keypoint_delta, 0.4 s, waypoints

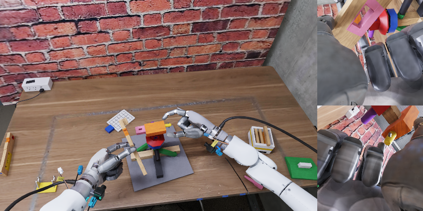R 34 659 454, -94 26 -20, 21 3 -98, 57, tips -65 -133 232, -62 -201 233, -26 -147 133, -5 -150 127, 11 -158 120. L -83 631 351, 97 3 24, -19 74 65, 42, tips -77 142 218, -76 196 218, -34 149 119, -14 153 120, 4 157 115. Camera 873, 0 76 65, 100 0 0

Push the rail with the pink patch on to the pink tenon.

R501498502500499497498501506t500500500i500500500m500500500r500500500l500500500 L467493576518473420496528487m500500500l500500500
